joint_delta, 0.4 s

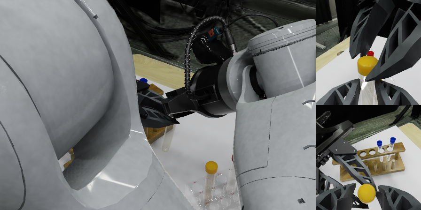R joints -96 -47 90 -116 8 43 66, 350 -143 232, 23 69 -69, 89 -44 -14, 30. L joints 95 -77 -55 -110 4 29 -29, 346 -132 201, 42 -81 -41, -88 -47 2, 14. Camera -148 -386 752, 63 36 -69, 49 -87 0

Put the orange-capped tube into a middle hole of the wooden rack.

R429530597465519501518499 L502505495501495488499486
